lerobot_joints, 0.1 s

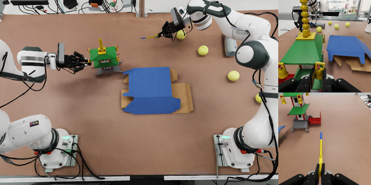R joints 3 59 24 -68 44 123 -109, 688 -110 112, -13 82 -56, 99 15 -1, 7. L joints 20 8 -17 -146 -83 112 151, 441 333 172, 13 -93 -34, -99 -14 0, 19. Camera -81 21 1039, 35 1 -94, 0 -100 -1
{"right_j1.pos": 3.0, "right_j2.pos": 59.3, "right_j3.pos": 23.7, "right_j4.pos": -68.3, "right_j5.pos": 43.6, "right_j6.pos": 123.2, "right_j7.pos": -109.5, "right_grip.pos": 8, "left_j1.pos": 20.3, "left_j2.pos": 8.3, "left_j3.pos": -17.0, "left_j4.pos": -145.6, "left_j5.pos": -82.8, "left_j6.pos": 112.5, "left_j7.pos": 151.4, "left_grip.pos": 22}

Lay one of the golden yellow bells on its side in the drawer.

{"right_j1.pos": 3.0, "right_j2.pos": 59.3, "right_j3.pos": 23.7, "right_j4.pos": -68.3, "right_j5.pos": 43.6, "right_j6.pos": 123.2, "right_j7.pos": -109.5, "right_grip.pos": 0, "left_j1.pos": 21.1, "left_j2.pos": 7.6, "left_j3.pos": -16.2, "left_j4.pos": -145.8, "left_j5.pos": -81.8, "left_j6.pos": 111.3, "left_j7.pos": 151.2, "left_grip.pos": 0}
